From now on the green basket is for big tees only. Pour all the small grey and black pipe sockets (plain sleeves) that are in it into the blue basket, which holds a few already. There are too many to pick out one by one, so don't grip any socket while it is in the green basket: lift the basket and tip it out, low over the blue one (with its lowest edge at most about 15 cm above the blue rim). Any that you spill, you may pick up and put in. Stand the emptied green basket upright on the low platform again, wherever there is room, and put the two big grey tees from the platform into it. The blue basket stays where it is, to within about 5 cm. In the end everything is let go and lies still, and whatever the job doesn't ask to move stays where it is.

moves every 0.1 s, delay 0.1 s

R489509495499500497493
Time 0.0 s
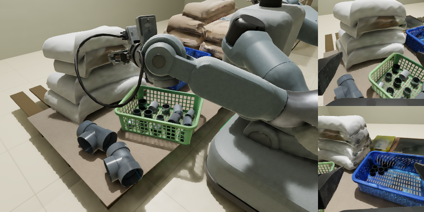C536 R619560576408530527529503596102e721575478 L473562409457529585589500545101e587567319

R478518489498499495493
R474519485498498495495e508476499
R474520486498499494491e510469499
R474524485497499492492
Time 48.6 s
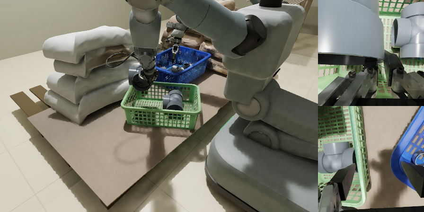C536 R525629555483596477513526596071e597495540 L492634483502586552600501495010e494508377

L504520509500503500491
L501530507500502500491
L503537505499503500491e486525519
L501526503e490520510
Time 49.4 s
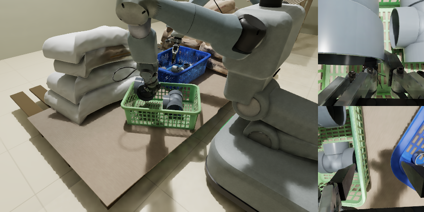C536 R525629555483596477513526596071e597495540 L496656488506586551599500488010e486520393

L497525500
L496530502
L497531499e494525507
L498527498e496523504
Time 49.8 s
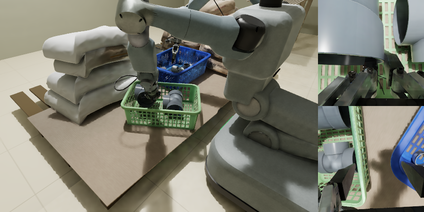C536 R525629555483596477513526596071e597495540 L496668488506586551599500487010e484528398

L497521500
L497518499
L497513500
L497511500
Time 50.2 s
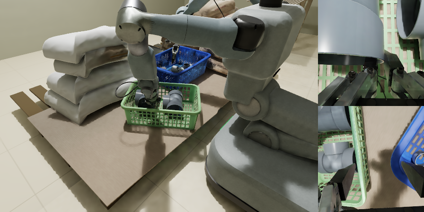C536 R525629555483596477513526596071e597495540 L496677487506586551599500488010e482534400

L497509501
L497508500
L497507500
L497507498
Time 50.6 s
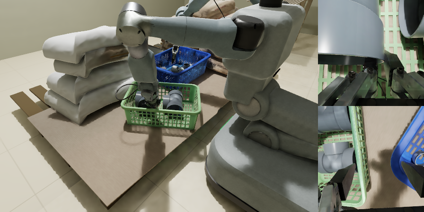C536 R525629555483596477513526596071e597495540 L495680488506585552599500488010e482537402

L497508498
L497508497
L498509496
L498508495499500500525
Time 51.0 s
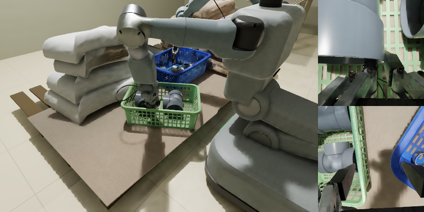C536 R525629555483596477513526596071e597495540 L495681488506585552599500488010e482538402

L499506495499500500525
L499503496499500500519
L498502497499500501505
L498502497
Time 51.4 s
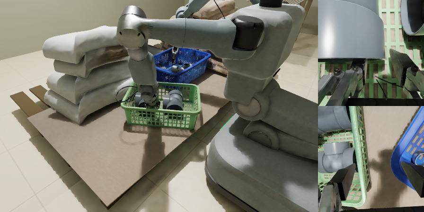C536 R525629555483596477513526596071e597495540 L495682488506585552599500488032e482539403

L499502497
L500501498
hold
hold
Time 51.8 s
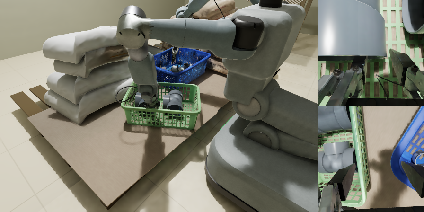C536 R525629555483596477513526596071e597495540 L495683487506586551599501488032e482538401

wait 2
L498483489
L497465479
L495452475501499500505
L498448474501500499505
L496446476501500499517e519473438
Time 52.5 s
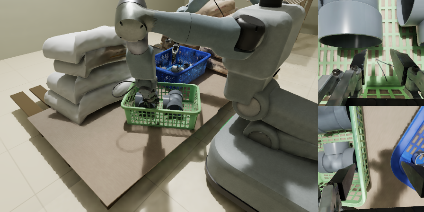C536 R525629555483596477513526596071e597495540 L493669478506586551599501487035e485529388

L494444479501499500515e524480436
L493442483501499500529
L493441485501500500522
L491445486502500501530
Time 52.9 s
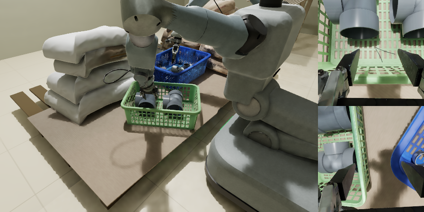C536 R525629555483596477513526596071e597495540 L491647468506586550599500488061e494520365

L492449487502500501520e530501454
L496470493501499500512e517503474
L497488502
hold
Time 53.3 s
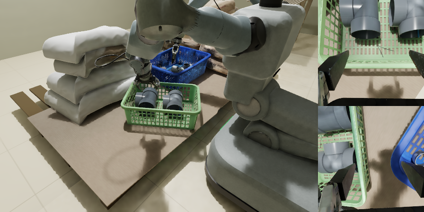C536 R525629555483596477513526596071e597495540 L488631464505586551599501488086e504519351

hold
hold
hold
hold
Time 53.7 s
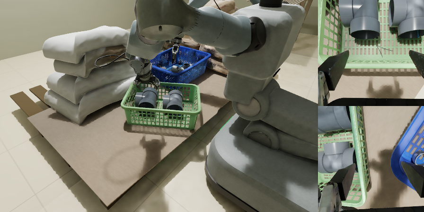C536 R525629555483596477513526596071e597495540 L489631464506586551599501488086e504519351

hold
hold
hold
hold
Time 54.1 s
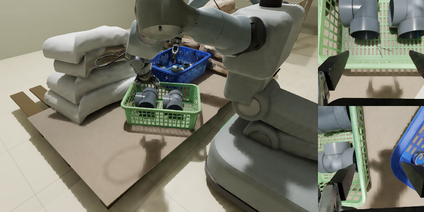C536 R525629555483596477513526596071e597495540 L489631464506586551599501488086e504519351

hold
hold
hold
hold
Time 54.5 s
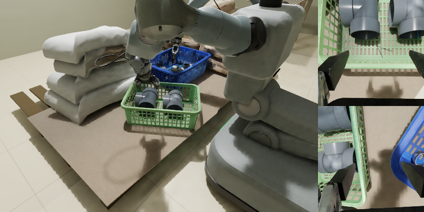C536 R525629555483596477513526596071e597495540 L489631464506586551599501488086e504519351

done
